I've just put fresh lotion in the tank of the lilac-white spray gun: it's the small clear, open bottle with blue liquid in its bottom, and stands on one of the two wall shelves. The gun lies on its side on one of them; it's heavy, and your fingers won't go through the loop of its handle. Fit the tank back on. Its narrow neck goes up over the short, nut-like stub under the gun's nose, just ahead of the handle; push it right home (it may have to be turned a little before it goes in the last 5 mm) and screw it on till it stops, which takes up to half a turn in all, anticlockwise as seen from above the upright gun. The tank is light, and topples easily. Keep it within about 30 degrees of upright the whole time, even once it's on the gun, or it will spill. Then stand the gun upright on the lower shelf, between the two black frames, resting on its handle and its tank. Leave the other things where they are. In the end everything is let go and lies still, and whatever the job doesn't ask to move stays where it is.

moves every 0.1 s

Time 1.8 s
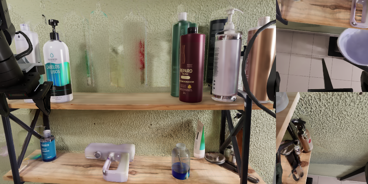C511 R624530382500556583600497503098 L429532354500589545600498503098

R498501492499501500500 L511507507503501500500
R497501484498502500500 L523514514506502500500
R494501478497503500500 L531517517508501499500
R496495482498502498500 L521511509505498499500
R490493483499502496500 L519512509505496499500
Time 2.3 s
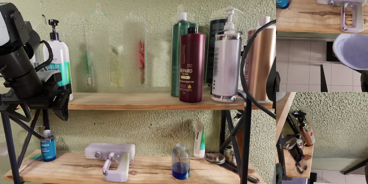C511 R623534377499559581600501500098 L439538360504586551600498495098

R485493483499502496500 L522514514508497499500
R481495480498503496500 L528518516509498499500
R486494485499502496500 L518512509506496499500
R485497487498502497500 L518512509505495500500
R482502487497502498500 L522513513508496500500
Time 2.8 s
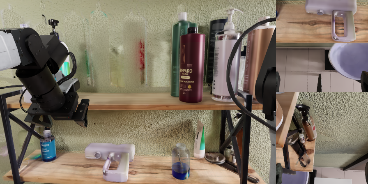C511 R619534372502561579600500497098 L449545365506582558600498492098

R477504485497503498500 L527517516509497499500
R482500488498502497500 L516512510506495500500
R481500489498502497500 L516511509507495500500
R479504490497502499500 L522511513509496500500
R475507489496503499500 L528517514510497500500
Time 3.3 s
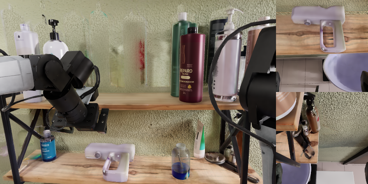C511 R611538367505565576600499494098 L463552372509574567599498489098

R480502492498503499500 L517512510507496500500
R479503493498503499500 L517514509506495501500
R478506493497503500500 L522514512508496500500
R475508493497503500500 L530518513509497500500
R482503495498502499500 L518515508506496501500
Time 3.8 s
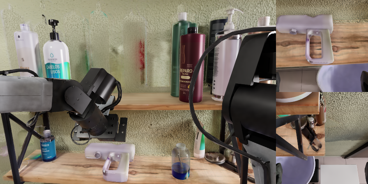C511 R603542364506569572600499492098 L475559376511567574599498488098

R482504495498503499500 L518514507507496501500
R480507495498503500500 L523513509509496500500
R476509494497503500500 L530519509510497501500
R483504495499503499500 L518516505506497502500
R484505495498503499500 L517516504507496502500
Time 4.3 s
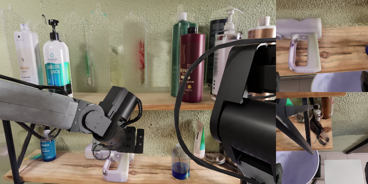C511 R594546362506572569600500491098 L486566379511559580599499487098

R482509495498503499500 L523513507510496500500
R478511495497503499500 L531520506511497501500
R485506496498504499500 L518517503507497503500
R487507496498504500500 L517516502507497503500
R485510496497504500500 L523513504510497501500
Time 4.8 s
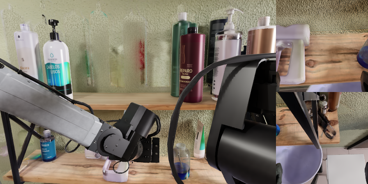C511 R587552360506576565600500490098 L499572382513548587599498486098

R480513495497504500500 L530520503511498501500
R487507496499504499500 L518519500507497503500
R489508496499505500500 L517519500507497504500
R487511497498504500500 L523515501510497502500
R482514496497504501500 L530521500511498502500
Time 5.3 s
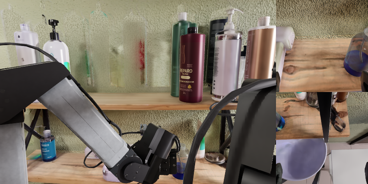C511 R578558359505579561600501491098 L511580383514537592599497486098

R489508497498505500500 L520516500508498504500
R491508498498506500500 L521513501509498504500
R490510498498505500500 L529509502511498501500
R487514497498505500500 L535514501511499502500
R492509498499505500500 L526512500509499503500
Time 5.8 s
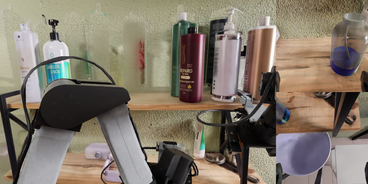C511 R572563358504582558600501490098 L521590382515526595599499485098

R494507499499506500500 L522507501508498503500
R495506500500505499500 L521504501508498502500
R495506500500504499500 L522505500508499501500
R497503499500505499500 L518506499506499502500
R498502500501504499500 L515505499505499503500
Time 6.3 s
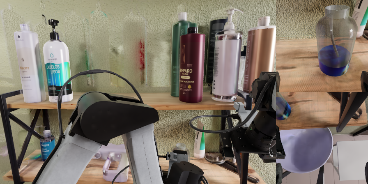C511 R568567357505584555599502489098 L528594383515519597599501485098

R498501501501504499500 L514501500505499501500
R499501501502504499500 L513501500504499501500
R499500501502503499500 L513502499504499501500
R499500500502503499500 L513502499504499500500
R499500501502503499500 L513502498504499501500
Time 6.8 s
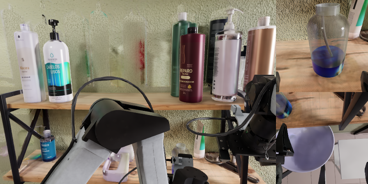C511 R566569357505584553599502487098 L531596383514514598599501485098

R500499501502503499500 L510501498503499501500
R501497501502502499500 L508499498
R502496501502502499500 L506498499
R501496501503501499500 L506498499
R501496501503502499500 L506498499
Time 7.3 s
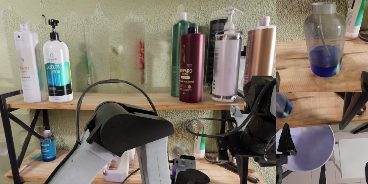C511 R566569357505584553599502487098 L533596383514513598599502486098

R501496501 L505499499
R502497501 L502499499
R501498501
hold
hold
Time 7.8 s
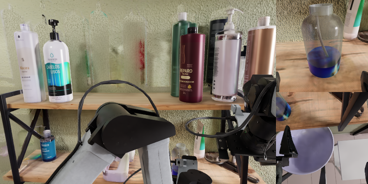C511 R566568357507583555599502485098 L533596383513512598599502486098

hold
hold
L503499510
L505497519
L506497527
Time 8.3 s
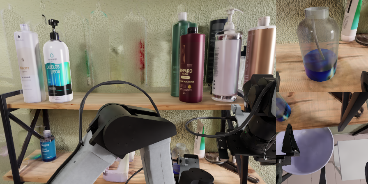C511 R566568357507583555599502485098 L535595383514511598599501486098

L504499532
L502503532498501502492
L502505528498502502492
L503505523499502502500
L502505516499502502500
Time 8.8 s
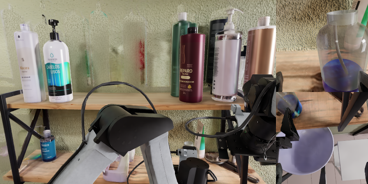C511 R566568357507583555599502485098 L537594394513511599599500487091

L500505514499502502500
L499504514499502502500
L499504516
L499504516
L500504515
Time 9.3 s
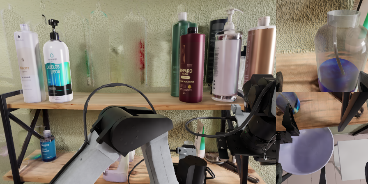C511 R566568357507583555599502485098 L538595398513511599599501487091

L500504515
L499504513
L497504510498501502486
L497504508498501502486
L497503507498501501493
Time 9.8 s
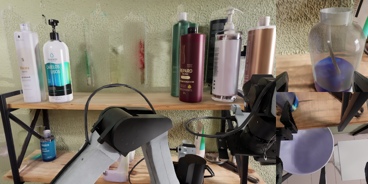C511 R566568357507583555599502485098 L538595400513511598599502486078

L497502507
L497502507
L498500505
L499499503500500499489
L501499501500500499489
